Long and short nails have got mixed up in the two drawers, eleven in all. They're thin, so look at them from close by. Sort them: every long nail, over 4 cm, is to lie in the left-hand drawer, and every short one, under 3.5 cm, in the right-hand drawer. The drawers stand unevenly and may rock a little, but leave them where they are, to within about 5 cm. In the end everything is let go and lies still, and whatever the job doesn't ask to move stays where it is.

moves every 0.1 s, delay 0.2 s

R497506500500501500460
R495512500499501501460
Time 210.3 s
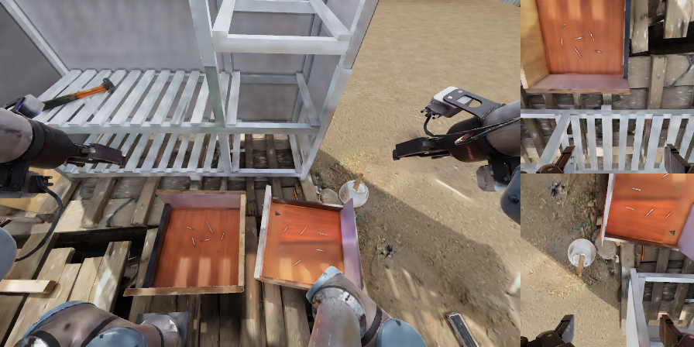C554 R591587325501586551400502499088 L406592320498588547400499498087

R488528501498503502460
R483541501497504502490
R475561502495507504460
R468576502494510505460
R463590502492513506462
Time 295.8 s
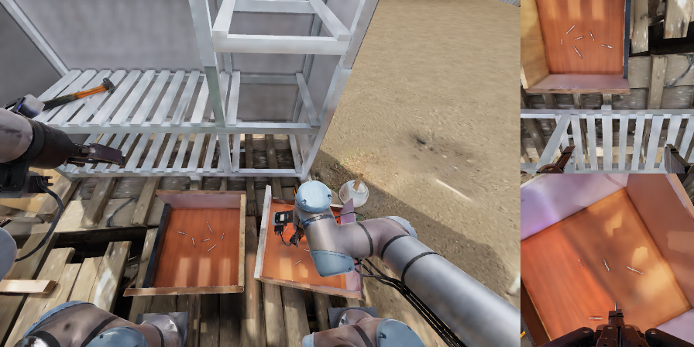C554 R531671305508600505435509425001 L406592320498588547400499498087

R389491515501535507499
R388495515501535507499
R388500515500535507499
R388504515500535506499
R390517515500534506499
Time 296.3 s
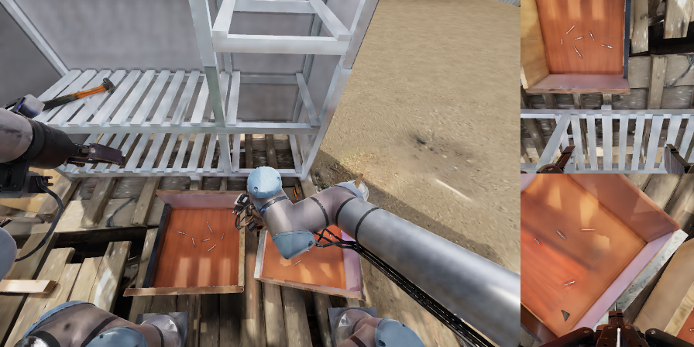C554 R496667310502600504410504457001 L406592320498588547400499498087

R393528515500534506499
R400546514499533506499
R408561513499532506499
R422576511499529505499
R435586509499527505499
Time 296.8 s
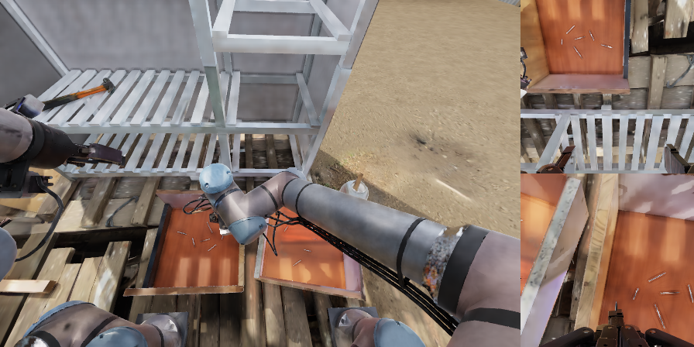C554 R467675314498600504401498487001 L406592320498588547400499498087

R453589506499523504499
R467589504499520504499
R480581502499516503499
R488574500499513502499
R493562499499509501499
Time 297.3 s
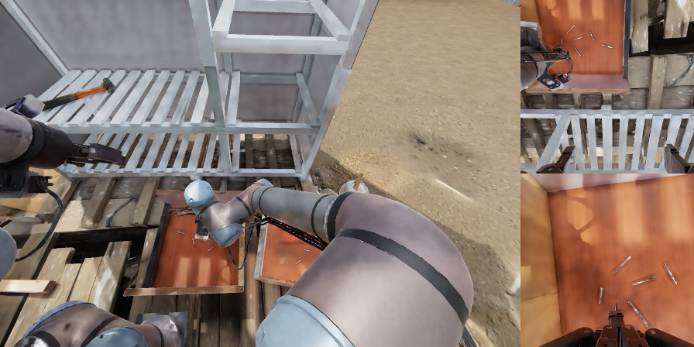C554 R452700317494600504401494513001 L406592320498588547400499498087

R497554498499505501499
R499541498
R499530499
R500520499
R500512499
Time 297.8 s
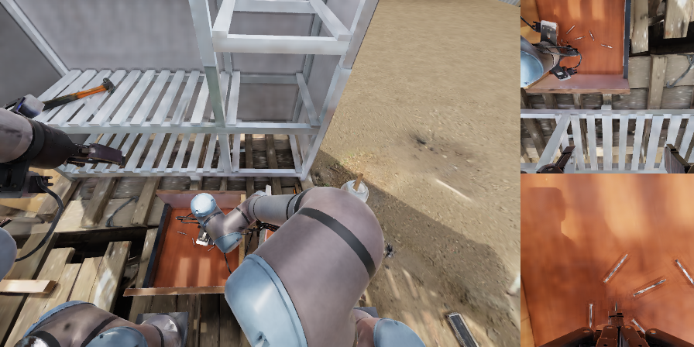C554 R450717317493600503402493520001 L406592320498588547400499498087

R500507499500501500514
R500504499500501500510
R500503499500501500510
R500502499500500500510
hold
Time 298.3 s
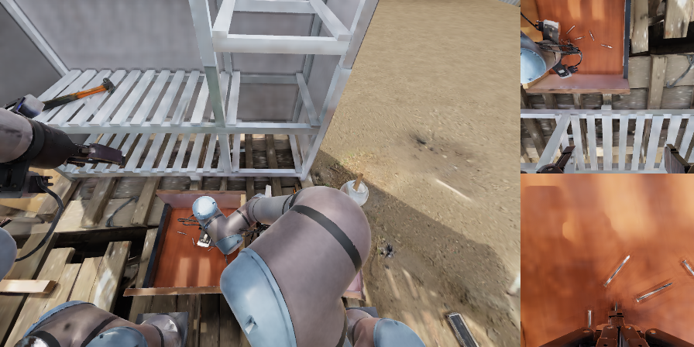C554 R450719317493600503402492520008 L406592320498588547400499498087

hold
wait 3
R502497500
R504495501
R512494500501500499500
R518494501502501499500
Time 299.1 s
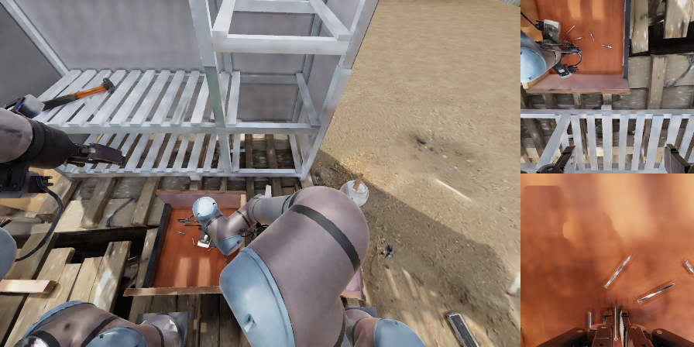C554 R450719316493600503402493520011 L406592320498588547400499498087

R523497501503501499500
R525499501504501499500
R519502502503501500500
R513503503
R508504504
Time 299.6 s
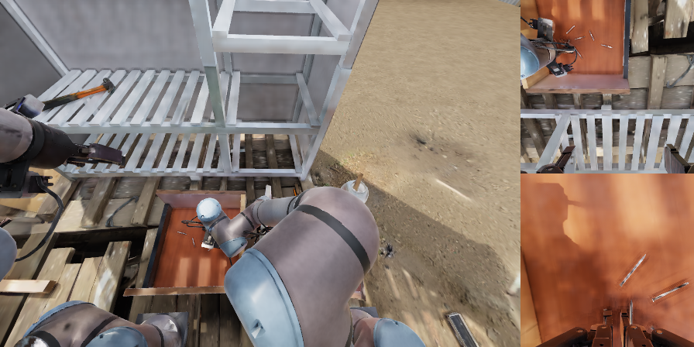C554 R456719316494600505402493520011 L406592320498588547400499498087

R504504504
R502503504500500500494
R502504503500500500494
R501503502500500500494
R501502502
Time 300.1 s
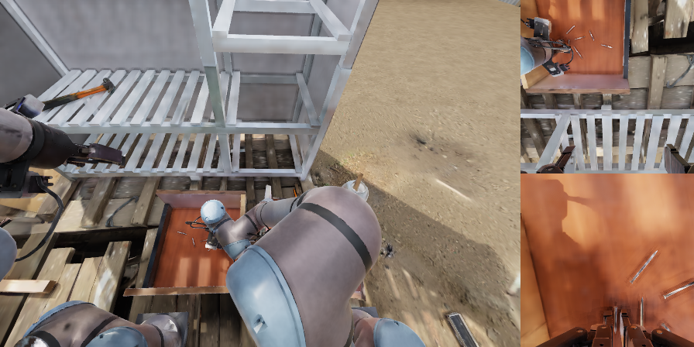C554 R458720316494600506402493520011 L406592320498588547400499498087

R500502502
R500502502
R500502502
R500502502
R500502502
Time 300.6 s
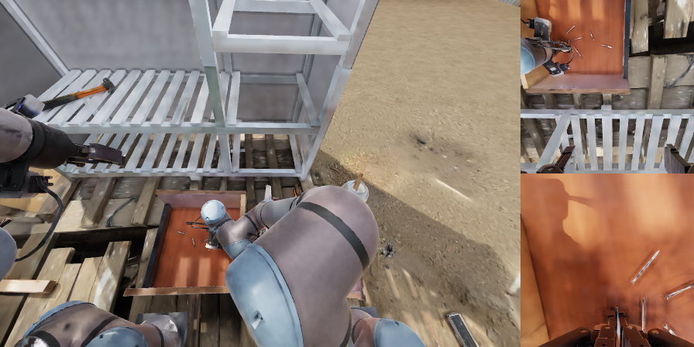C554 R458721316494600506402493520005 L406592320498588547400499498087

R500502502
R500502502
R500502502
R500500500
hold
R500499500
R501498499
R501497499
R501496499
R501496498
R501496499
R501496499
R501497499
R500497499
